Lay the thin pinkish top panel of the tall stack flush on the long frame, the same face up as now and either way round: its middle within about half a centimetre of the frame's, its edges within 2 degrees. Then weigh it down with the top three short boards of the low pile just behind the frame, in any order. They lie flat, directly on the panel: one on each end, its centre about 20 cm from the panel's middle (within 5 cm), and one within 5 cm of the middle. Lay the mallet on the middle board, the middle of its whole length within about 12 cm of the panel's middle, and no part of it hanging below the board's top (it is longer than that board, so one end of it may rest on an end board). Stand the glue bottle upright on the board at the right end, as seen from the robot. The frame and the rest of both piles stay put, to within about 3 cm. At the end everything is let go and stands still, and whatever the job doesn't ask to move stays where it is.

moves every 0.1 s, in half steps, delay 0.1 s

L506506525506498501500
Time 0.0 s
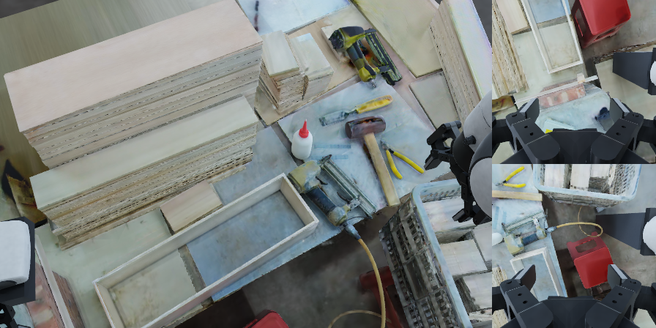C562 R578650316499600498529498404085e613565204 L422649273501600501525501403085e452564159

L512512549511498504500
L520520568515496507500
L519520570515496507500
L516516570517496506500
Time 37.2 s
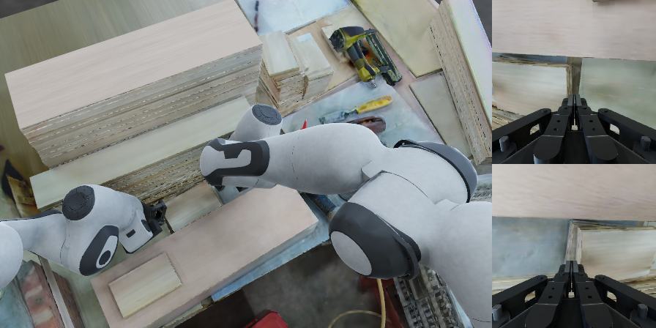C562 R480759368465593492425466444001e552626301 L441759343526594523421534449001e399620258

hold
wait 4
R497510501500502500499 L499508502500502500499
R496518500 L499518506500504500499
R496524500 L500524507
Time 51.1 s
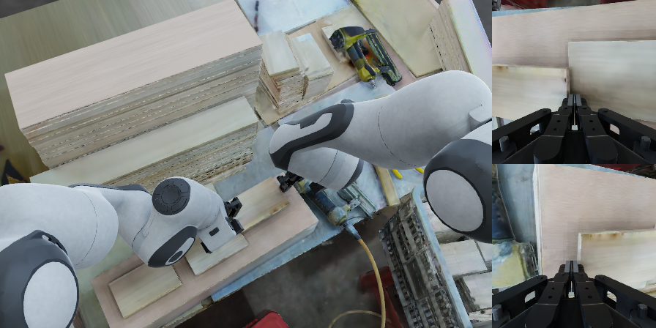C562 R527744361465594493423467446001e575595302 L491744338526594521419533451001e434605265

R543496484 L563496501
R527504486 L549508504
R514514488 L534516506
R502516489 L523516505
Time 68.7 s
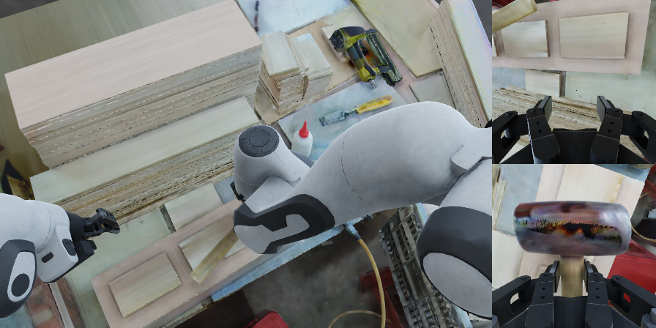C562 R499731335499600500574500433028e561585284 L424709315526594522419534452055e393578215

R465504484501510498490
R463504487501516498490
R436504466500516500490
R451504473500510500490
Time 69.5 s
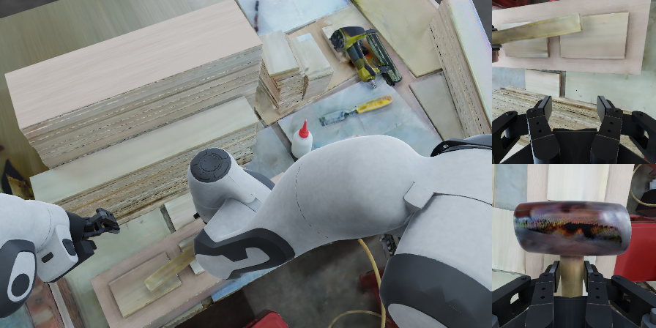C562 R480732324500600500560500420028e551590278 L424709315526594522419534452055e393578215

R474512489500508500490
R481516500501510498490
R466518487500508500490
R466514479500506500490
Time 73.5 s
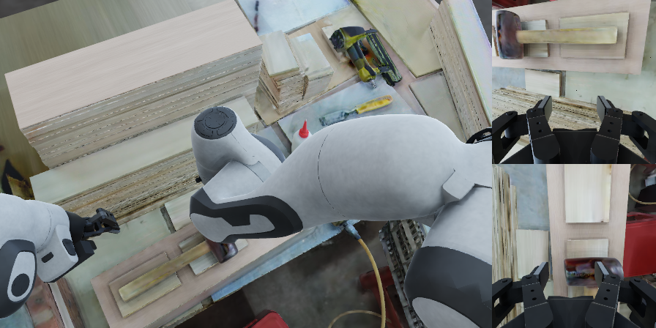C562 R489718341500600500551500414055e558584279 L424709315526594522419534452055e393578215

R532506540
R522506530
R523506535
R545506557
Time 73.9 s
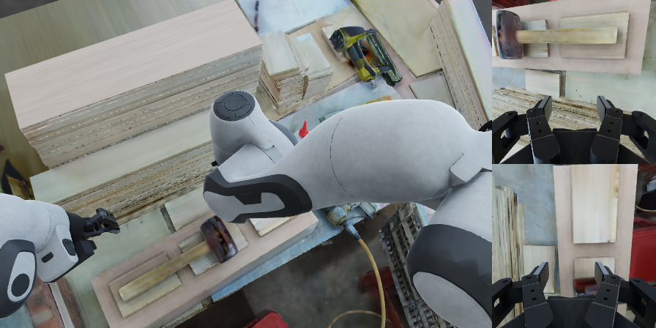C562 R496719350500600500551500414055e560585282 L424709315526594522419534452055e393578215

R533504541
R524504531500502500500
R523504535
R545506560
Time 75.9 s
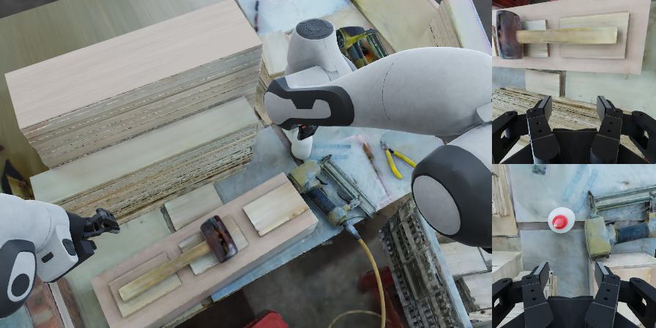C562 R530721395500600500547500412055e572597302 L424709315526594522419534452055e393578215

R532506536
R515504521500502500500
R507504516
R510504515
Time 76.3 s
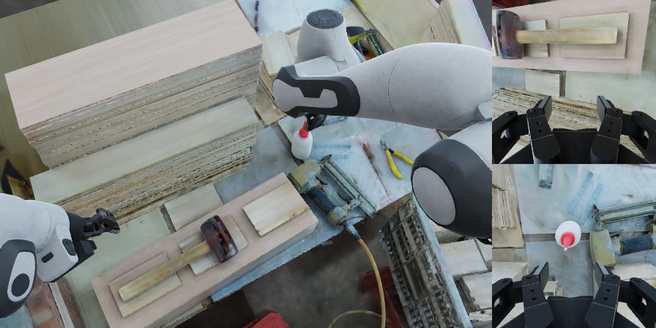C562 R535721400500600500546500411055e574600304 L424709315526594522419534452055e393578215

R512504514
R511504513
R507504511
R509504512
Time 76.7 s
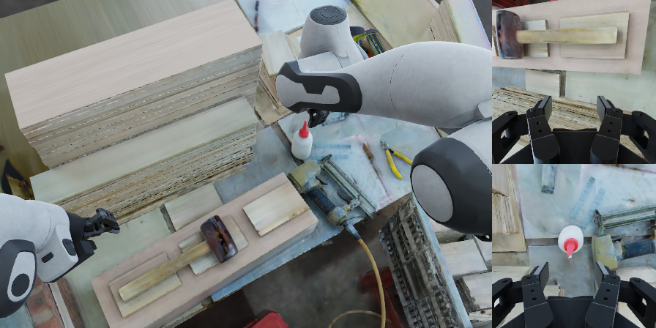C562 R537721403500600500546500411055e574602305 L424709315526594522419534452055e393578215

R510504511
R506504506
R502504501
hold
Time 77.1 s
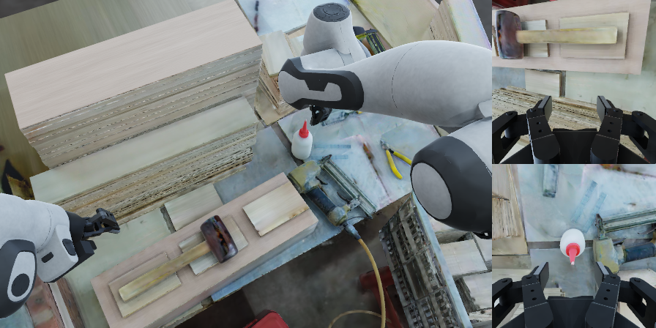C562 R539721405500600500546500411055e575603306 L424709315526594522419534452055e393578215

hold
hold
hold
hold
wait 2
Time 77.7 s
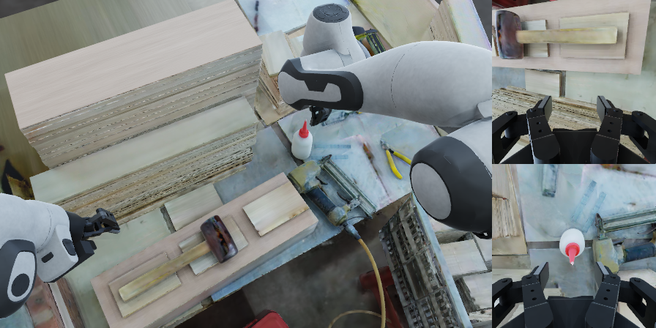C562 R539722405500600500546500411055e575604307 L424709315526594522419534452055e393578215

hold
R500522500
R503542499
R502554501
R501550503
R498538503
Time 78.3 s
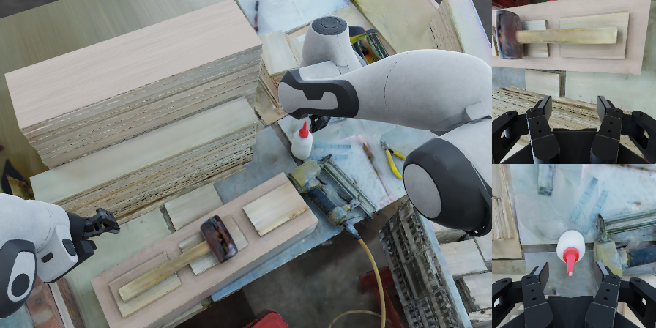C562 R539732404500600500546500411055e574608308 L424709315526594522419534452055e393578215

R499532502
R499528502
R500522500
R500516500
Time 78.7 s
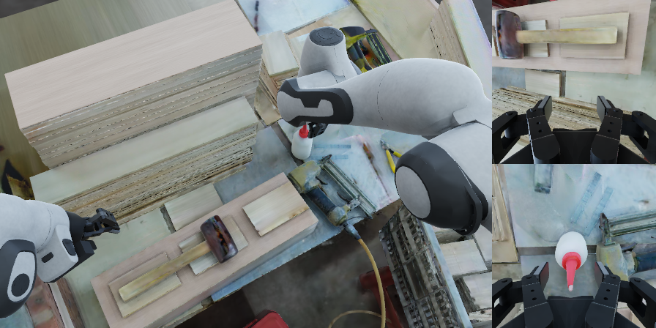C562 R539738404500600500546500411055e574612310 L424709315526594522419534452055e393578215

R500514500
R499514502
R499514502
R499510502
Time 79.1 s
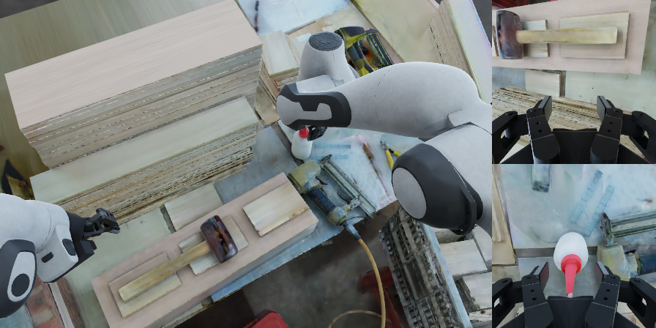C562 R539741404500600500546500411055e574614311 L424709315526594522419534452055e393578215

R499508502
R500506500
R500506500
hold
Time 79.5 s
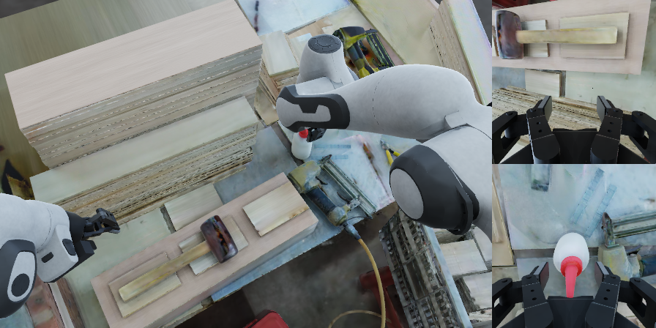C562 R539743404500600500546500411055e573616311 L424709315526594522419534452055e393578215

hold
hold
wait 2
R500500500500500500460
R500500500500500500460
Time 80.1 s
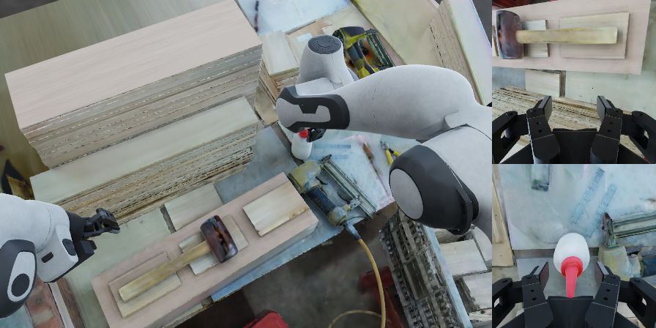C562 R539742405500600500546500411053e573616311 L424709315526594522419534452055e393578215

R500500500500500500460
R500500500500500500460
R500498500500500500465
R500498500500500500473
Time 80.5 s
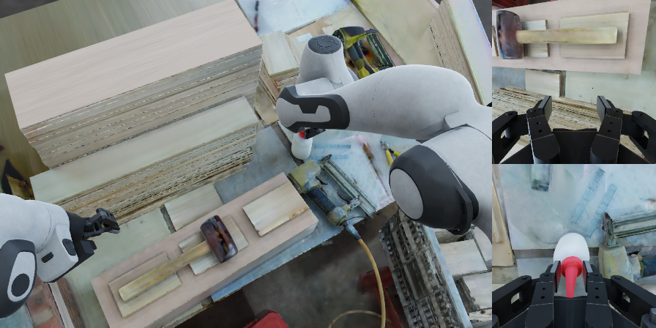C562 R539742405500600500546500411026e573616311 L424709315526594522419534452055e393578215

R500494500500500500473
R500490500500500500474
R499468497
R499446495
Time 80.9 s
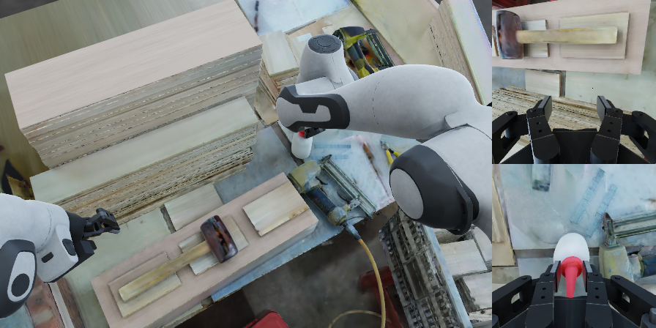C562 R539741405500600500546500411026e574613310 L424709315526594522419534452055e393578215

R499416490
R499402490
R499410490
R501426491
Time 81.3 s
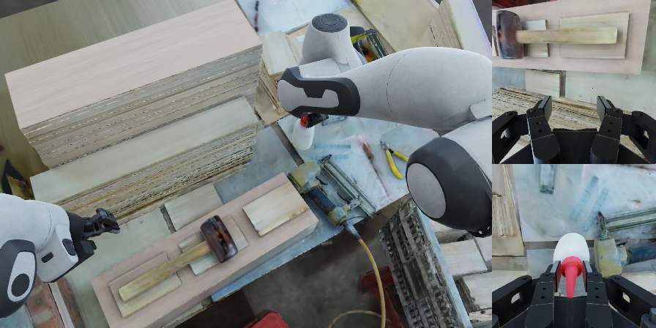C562 R538722404499600500546500411026e575603306 L424709315526594522419534452055e393578215

R502438492
R501436494
R502458497
R502486497
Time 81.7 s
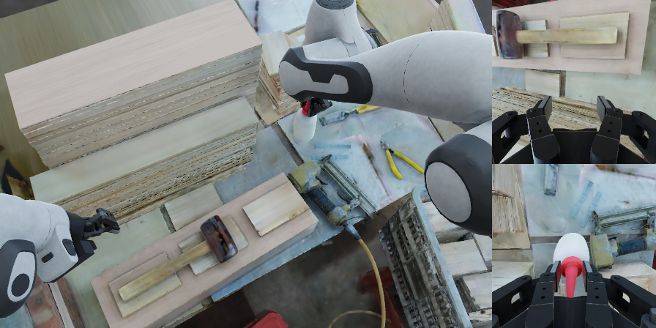C562 R538710403499600500546500411026e576596303 L424709315526594522419534452055e393578215

R504508498
R503504502
R502494504
R502494501
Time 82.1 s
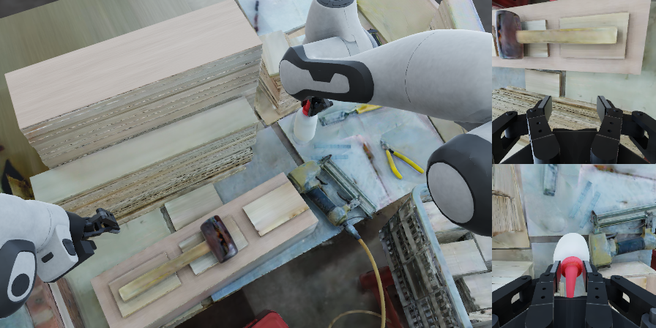C562 R538711403499600500546500411026e576596302 L424709315526594522419534452055e393578215

hold
hold
hold
hold
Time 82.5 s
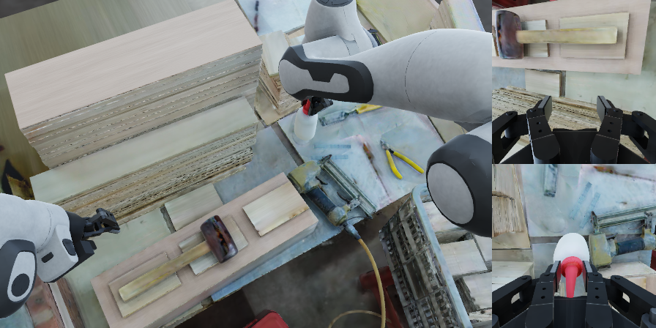C562 R538711402500600500546500411026e576595302 L424709315526594522419534452055e393578215

hold
hold
R492500479
R484500457
R475500436
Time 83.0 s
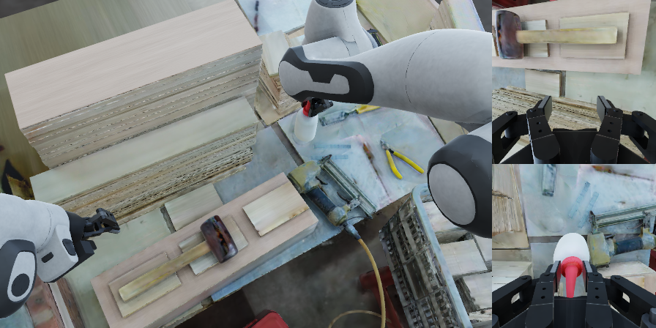C562 R537711398500600499546500411026e576593300 L424709315526594522419534452055e393578215

R475500433
R479502438
R479502438
R477500437
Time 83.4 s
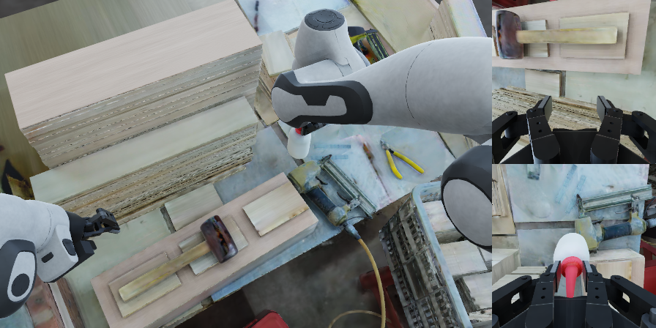C562 R532711385500600499546500411026e575586294 L424709315526594522419534452055e393578215

R475500433
R475500436
R478500435
R478500435
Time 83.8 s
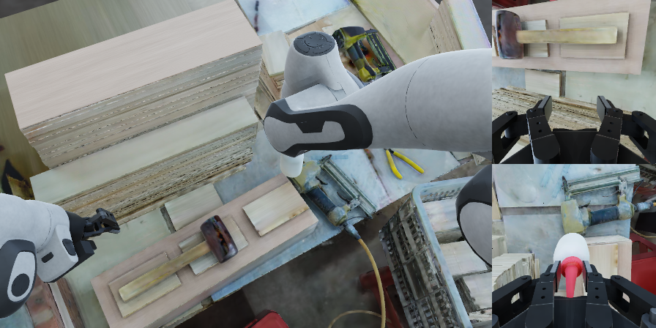C562 R526711370500600499546500411026e574580287 L424709315526594522419534452055e393578215

R477498434
R475500436
R477500442
R487500464
